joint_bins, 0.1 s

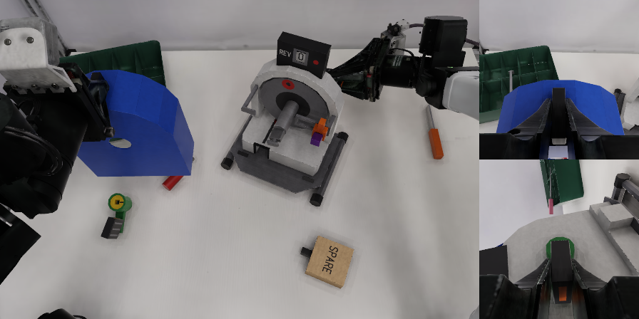R joints 2 123 85 5 -61 62, 487 -124 171, 38 89 -26, -12 -23 -96, 19. L joints -28 50 52 -8 -28 -4, 313 232 350, 100 1 -8, 1 -100 3, 12. Camera -3 6 703, 50 7 -86, 4 -100 -5

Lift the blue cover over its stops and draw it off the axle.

128 128 128 128 128 128 55 133 126 128 126 129 128 0
